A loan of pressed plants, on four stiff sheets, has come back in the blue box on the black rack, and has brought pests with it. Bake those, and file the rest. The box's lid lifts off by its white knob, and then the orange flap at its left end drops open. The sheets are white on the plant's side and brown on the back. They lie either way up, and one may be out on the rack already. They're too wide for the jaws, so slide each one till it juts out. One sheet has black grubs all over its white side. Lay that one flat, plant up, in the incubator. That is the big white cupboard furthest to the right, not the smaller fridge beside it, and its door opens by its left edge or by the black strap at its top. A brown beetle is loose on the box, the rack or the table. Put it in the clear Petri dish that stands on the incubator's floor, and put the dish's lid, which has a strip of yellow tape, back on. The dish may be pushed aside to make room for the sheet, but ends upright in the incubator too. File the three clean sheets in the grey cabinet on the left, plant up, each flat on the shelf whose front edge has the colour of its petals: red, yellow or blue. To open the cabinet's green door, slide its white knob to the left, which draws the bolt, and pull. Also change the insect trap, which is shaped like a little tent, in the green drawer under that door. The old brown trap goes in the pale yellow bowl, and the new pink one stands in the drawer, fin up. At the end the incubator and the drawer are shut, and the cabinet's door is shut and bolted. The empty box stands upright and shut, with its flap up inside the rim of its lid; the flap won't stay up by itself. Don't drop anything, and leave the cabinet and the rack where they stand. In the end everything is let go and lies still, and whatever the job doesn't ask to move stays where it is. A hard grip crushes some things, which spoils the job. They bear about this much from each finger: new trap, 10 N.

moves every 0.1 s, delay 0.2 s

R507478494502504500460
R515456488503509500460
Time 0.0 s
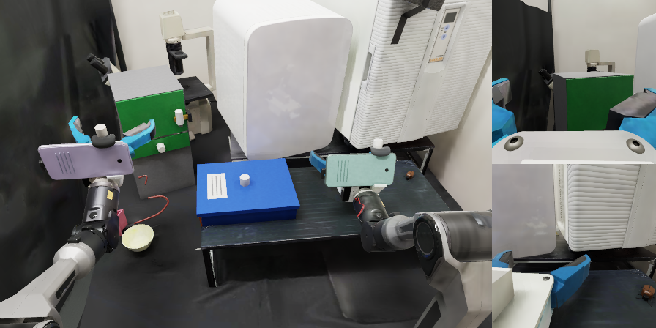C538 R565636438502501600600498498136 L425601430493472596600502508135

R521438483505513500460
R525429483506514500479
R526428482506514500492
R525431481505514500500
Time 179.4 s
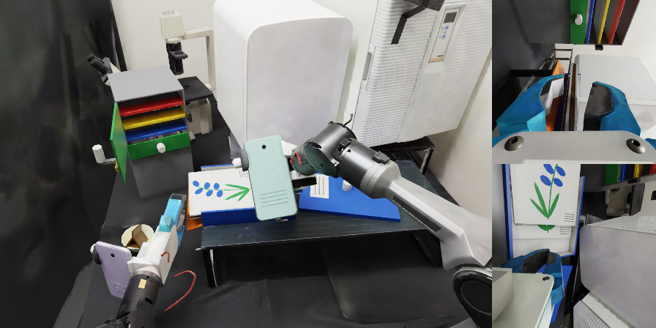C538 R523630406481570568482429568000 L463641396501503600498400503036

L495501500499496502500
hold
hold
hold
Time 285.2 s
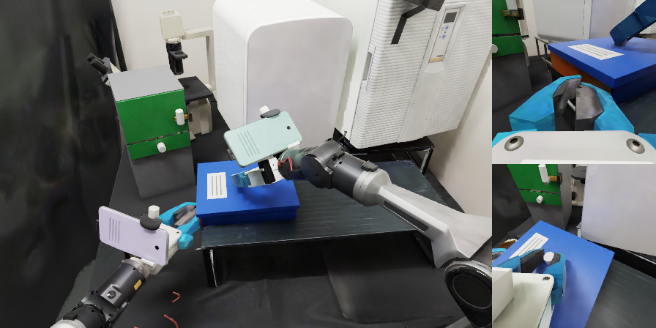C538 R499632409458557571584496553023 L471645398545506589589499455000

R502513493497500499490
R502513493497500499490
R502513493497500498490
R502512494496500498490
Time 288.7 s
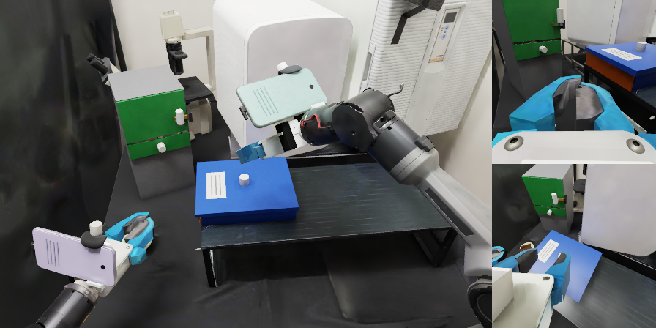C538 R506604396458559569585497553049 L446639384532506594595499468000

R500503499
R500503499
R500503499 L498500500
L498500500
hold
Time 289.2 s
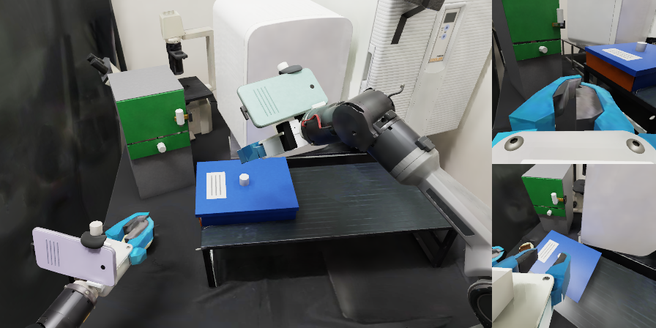C538 R506605396459559569585497553049 L447639384532506594595499468000

hold
hold
R496515502498504500461
R493530504495509501461
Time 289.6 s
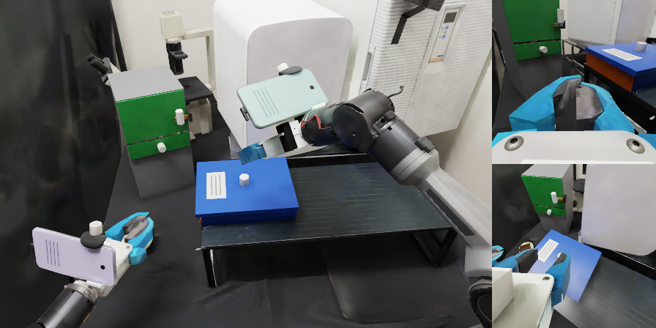C538 R506605396459559569585497553049 L446639384532506594595499468000

R491542506494513502476
R491547507495514503494
R490547509496513502500
R490545509497511502500
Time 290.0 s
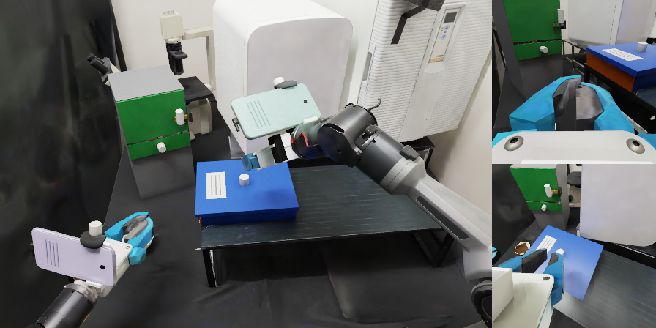C538 R504616397466562571590500544011 L446639384532506595595499468000

R493535510498507502500
R495528510499503501500
R496516510
R498509511
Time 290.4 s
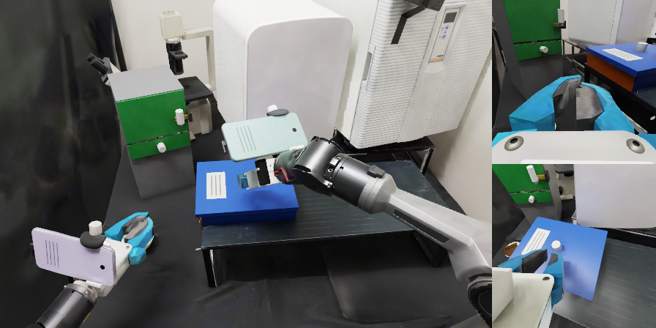C538 R502628399471563572593502536010 L446639384532506595595499468000

R500505512500502500500
R500504511
R499503511
R500502512500502500500
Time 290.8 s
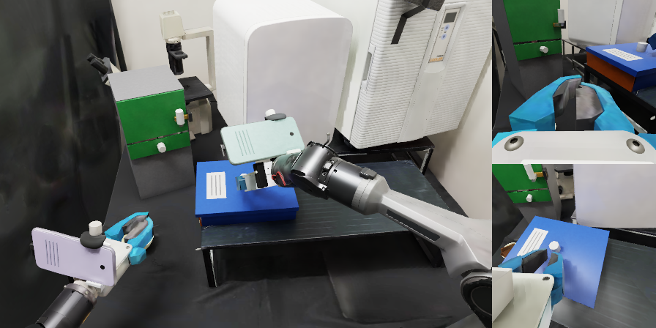C538 R502630401471563572593502536010 L446639384532506595595499468000

R499500513
R498499512501502500500
R498499509
R499500507
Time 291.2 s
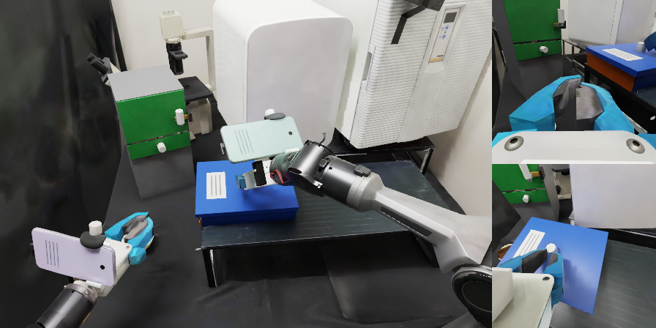C538 R501631404472562573594502534010 L446639384532506595595499468000

R499500505
R499499504
R499499504
R500499504
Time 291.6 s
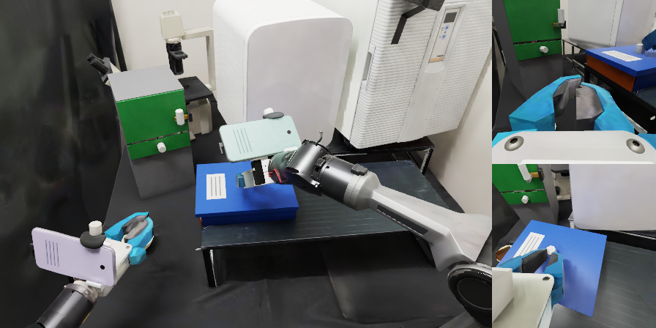C538 R501631405473562573594501534010 L446639384532506595595499468000

R500500503
R501501502
hold
hold
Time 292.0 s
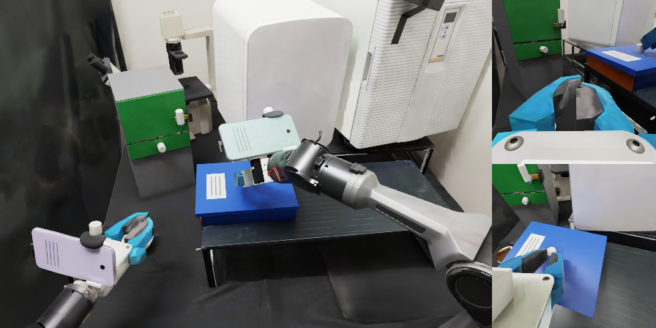C538 R501631406473562574594502534010 L446639384532506595595499468000

hold
R503491493500500500540
R506481486500500500540
R509467477501495500525
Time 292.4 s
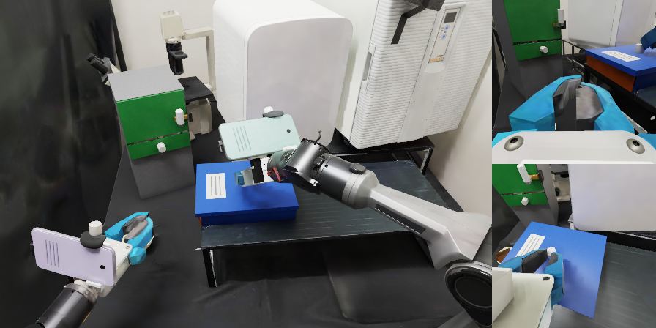C538 R501631406473562574594502533025 L446639384532506595595499468000

R511455470503490500506
R510449465504486501500
R511449465504486501500
R508467474502490500500
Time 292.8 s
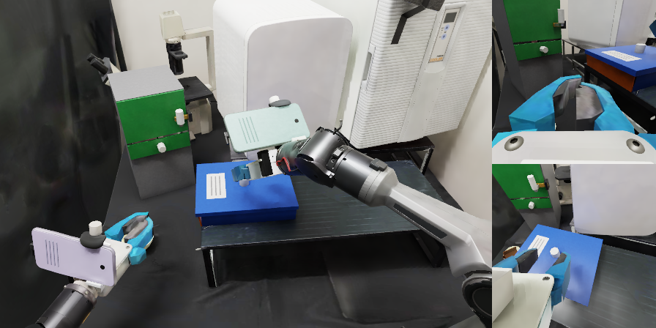C538 R504618400468560573592501540049 L446639384532506595595499468000

R504485483500494500500
R501498490499497500500
R500501493
R500500493
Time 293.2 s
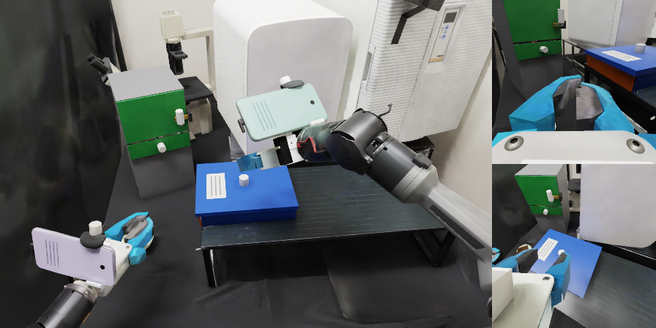C538 R506610395462558572588500547049 L446639384532506595595499468000

R500500493
R500500494
R500501496
R500501498
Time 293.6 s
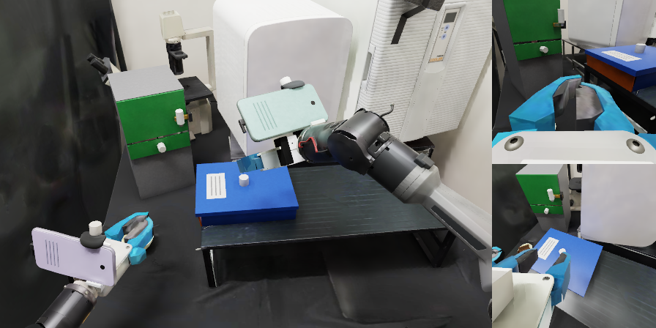C538 R506609394461558572588500548049 L446639384532506595595499468000

R499502499
hold
hold
hold
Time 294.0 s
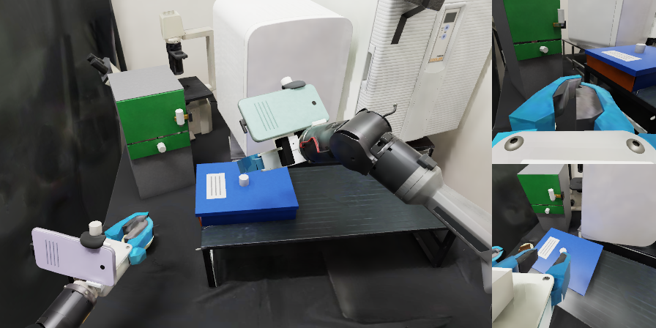C538 R506609393461558571588500548049 L446639384532506595595499468000

hold
hold
hold
hold
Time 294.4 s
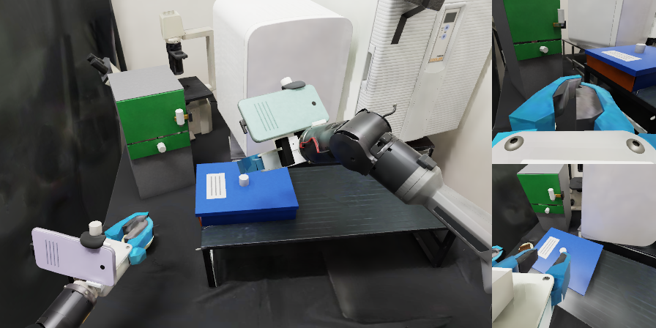C538 R506609393461558571588500548049 L446639384532506595595499468000

hold
hold
hold
hold
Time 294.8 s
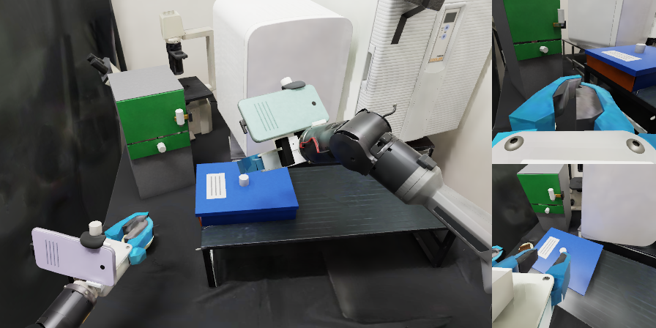C538 R506609393461558571588500548049 L446639384532506595595499468000

hold
hold
hold
hold
